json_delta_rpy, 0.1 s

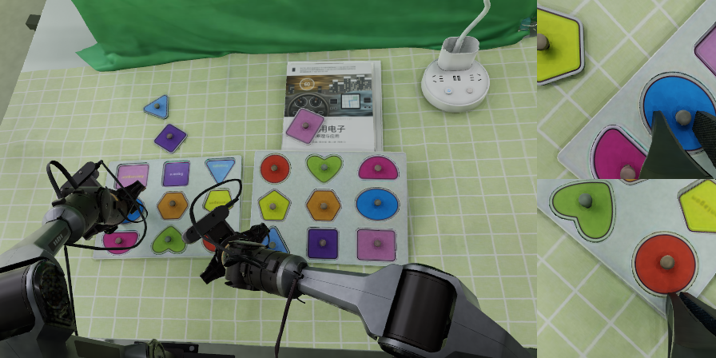R 222 180 19, 34 32 -88, 68 -73 0, 4. L 292 416 21, 28 20 -94, 72 -69 7, 31. Camera 1 -5 837, 41 13 -90, 6 -99 -12

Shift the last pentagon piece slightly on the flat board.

{"right": {"position": {"x": -0.3, "y": 0.4, "z": -0.4}}, "left": {"position": {"x": -0.1, "y": -0.1, "z": 1.3}, "grip": 0.32}}
